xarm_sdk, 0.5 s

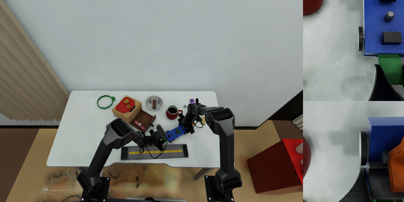R 350 -182 66, -8 15 -99, -89 -46 0, 60. L 279 -46 64, 33 -59 -73, -88 -48 -1, 25. Camera -110 18 1065, 57 1 -82, 0 -100 -1
right.set_servo_cartesian([349.7, -182.5, 65.6, -179.9, 9.6, -62.5])
right.set_gripper_position(511)
left.set_servo_cartesian([278.7, -46.0, 63.9, -179.3, -42.7, -62.1])
left.set_gripper_position(217)

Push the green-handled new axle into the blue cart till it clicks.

right.set_servo_cartesian([331.8, -167.3, 63.7, -182.2, 12.0, -62.0])
right.set_gripper_position(162)
left.set_servo_cartesian([290.2, -69.5, 84.4, -178.9, -47.9, -62.8])
left.set_gripper_position(0)
